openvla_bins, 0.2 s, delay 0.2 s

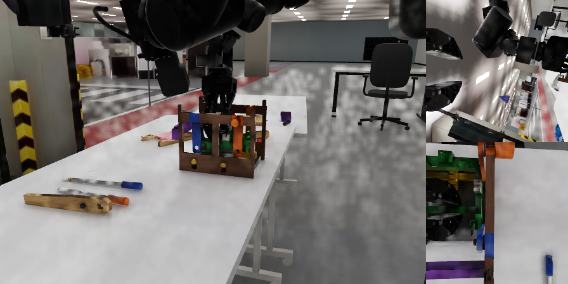R 11 -17 938, -5 99 10, -95 -8 30, 12. L -83 -277 741, 6 -42 91, -97 20 15, 37. Camera 318, 0 -96 -27

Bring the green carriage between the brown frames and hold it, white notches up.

128 128 128 128 128 128 0 106 127 125 136 115 105 99
